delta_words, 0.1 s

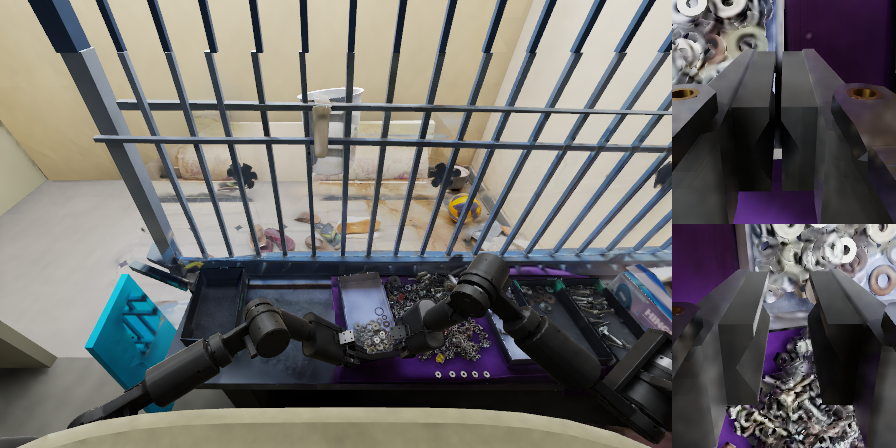R 161 734 343, -17 95 25, -7 -26 96, 16. L 69 769 323, 64 77 9, 13 0 -99, 3. Base. Camera 812, 0 68 73, 100 0 0

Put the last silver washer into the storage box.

R right 46 near 24 tipnear 7 cw 2 tipright 4 open 4 L right 0 tipaway 0 close 3 B500500500
